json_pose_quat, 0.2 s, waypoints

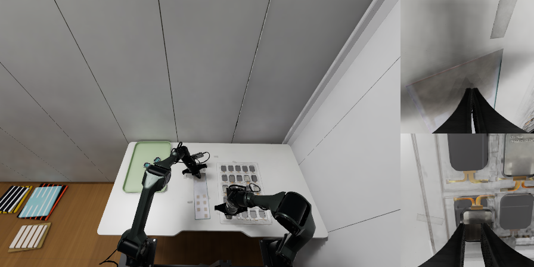R 174 -112 36, 1 1 -100, -3 -100 -1, 15. L 389 47 17, -25 -47 -85, 6 -88 47, 0. Camera -78 52 977, 65 0 -76, 1 -100 1
{"right": {"position": [0.174, -0.112, 0.036], "rotation": [0.004, -1.000, 0.015, -0.005], "gripper": 0.015}, "left": {"position": [0.389, 0.047, 0.017], "rotation": [0.243, 0.961, -0.004, -0.129], "gripper": 0.000}}

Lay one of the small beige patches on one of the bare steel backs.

{"right": {"position": [0.169, -0.117, 0.024], "rotation": [-0.004, -1.000, 0.013, 0.003], "gripper": 0.011}, "left": {"position": [0.386, 0.052, 0.005], "rotation": [0.233, 0.963, 0.000, -0.138]}}
